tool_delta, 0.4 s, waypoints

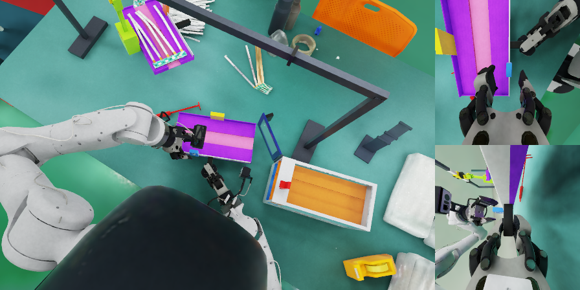R -38 895 140, -52 0 86, 0 100 0, 19. L -93 843 191, 51 85 -9, -15 -1 -99, 47. Camera 982, 0 97 24, 100 0 0

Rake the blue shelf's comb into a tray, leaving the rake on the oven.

R500500500500500500481 L462472477504499494502
